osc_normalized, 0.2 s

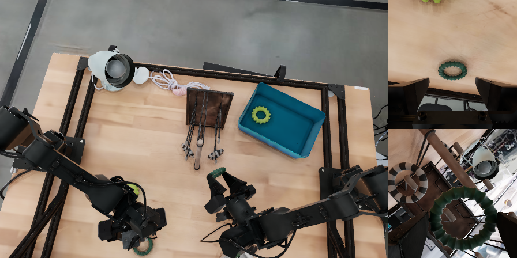R -36 -50 125, 77 60 -22, -34 67 66, 63. L -223 162 50, -47 -16 -87, 32 -95 0, 79. Camera -168 18 910, 32 2 -95, 11 -99 2

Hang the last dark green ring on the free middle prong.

[0.062, 0.036, -0.005, 0.130, -0.015, -0.021, 0.45, 0.008, -0.007, -0.024, 0.000, 0.000, 0.000, -1.00]
